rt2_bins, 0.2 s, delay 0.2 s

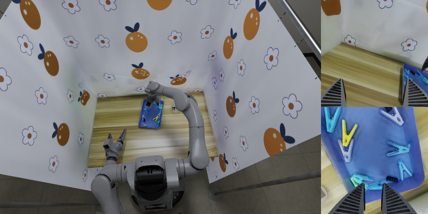R 616 -44 72, 21 -7 -98, 52 85 5, 34. L 345 253 153, 92 -3 -40, 11 -95 31, 119. Camera -146 -44 1385, 48 -3 -88, -8 -100 -1

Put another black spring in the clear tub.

0 131 132 121 126 127 131 179 128 128 128 128 128 128 2
